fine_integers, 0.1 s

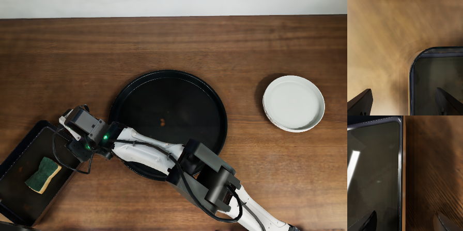R 295 298 24, 19 60 -77, 81 -55 -22, 53. L 120 515 42, 33 15 -93, 82 -54 21, 61. Camera 24 27 901, 37 -1 -93, -2 -100 1
29482,29818,2427,-23158,-11205,-6347,5320,12010,51521,4151,26661,14906,5744,6058

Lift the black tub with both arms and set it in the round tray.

29468,30298,2814,-23182,-11282,-6596,5382,11978,50193,2888,26479,14852,5134,5392
